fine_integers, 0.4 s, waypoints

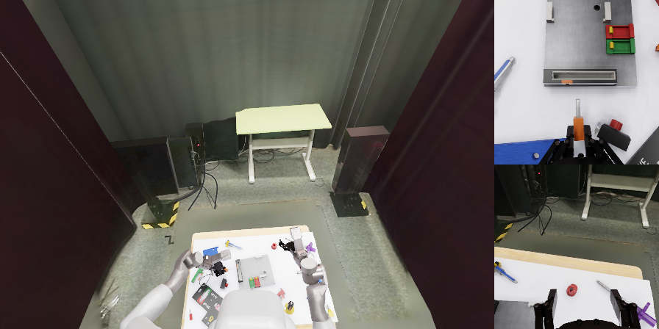R 469 -217 280, 81 16 -56, 17 -98 -2, 70. L 417 139 74, 7 -50 -86, -99 -15 1, 13. Camera -55 -9 1386, 71 -2 -71, -6 -100 -3
46949,-21669,27962,-26816,-2173,-14127,7020,41736,13929,7379,20774,-17740,5534,1310

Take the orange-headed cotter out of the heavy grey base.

46949,-21669,27962,-26816,-2173,-14127,7020,48941,14337,7544,23796,-14611,6420,0
